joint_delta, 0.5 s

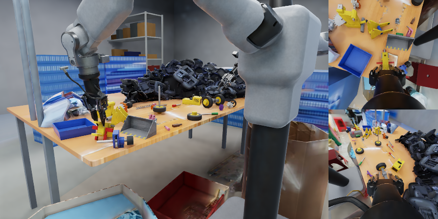R joints -134 12 97 106 40 -18 -59, 403 -354 113, 38 54 -75, 87 -48 10, 42. L joints 97 31 -37 -85 -49 9 59, 435 469 67, 4 -17 -98, -95 -31 1, 27. Camera -249 853 295, 67 -71 -23, -73 -68 0

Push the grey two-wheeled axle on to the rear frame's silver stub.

R481339483375451579401499 L500500500500500500500473
